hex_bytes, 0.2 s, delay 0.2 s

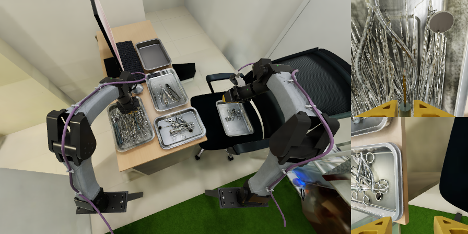R 250 570 379, -56 82 14, 82 51 28, 29. L -228 669 372, 0 100 10, 93 -4 37, 8. Camera 736, 0 89 45, 100 0 0

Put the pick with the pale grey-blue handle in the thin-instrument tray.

800800800800800800B2A80A7FA8498027F87FEF73
